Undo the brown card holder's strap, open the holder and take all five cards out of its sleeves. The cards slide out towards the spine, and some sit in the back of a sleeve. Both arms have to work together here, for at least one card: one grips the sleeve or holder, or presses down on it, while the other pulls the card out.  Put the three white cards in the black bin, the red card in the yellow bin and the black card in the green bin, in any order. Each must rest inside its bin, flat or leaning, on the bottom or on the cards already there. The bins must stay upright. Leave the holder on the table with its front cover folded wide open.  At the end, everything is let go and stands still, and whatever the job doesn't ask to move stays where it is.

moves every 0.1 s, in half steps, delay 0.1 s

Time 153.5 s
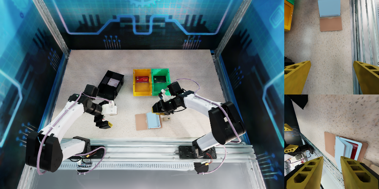C559 R519717343430571493571570509035 L462708332557582502504500400091

R504536495
R505536491
R508540486495500496500
R510542482493500496500
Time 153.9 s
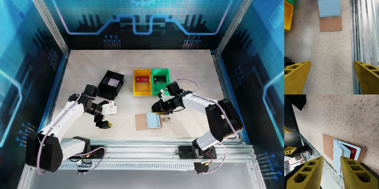C559 R518719344430571494570571510035 L462708332557582502504500400091

R510542482493500496500
R510540480493500496500
R510532480493500496500
R510526482493500496500
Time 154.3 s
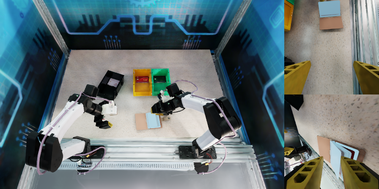C559 R518721344430571494570571510035 L462708332557582502504500400091

R510524482493500496500
R510524480493500496500
R510522480493500496500
R510520482493500496500
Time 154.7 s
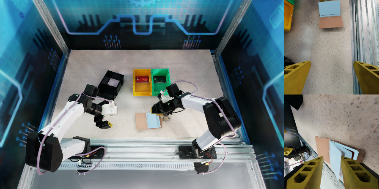C559 R519723343430571493570571510035 L462708332557582502504500400091

R506514487495500496500
R504506493
R503502497
hold
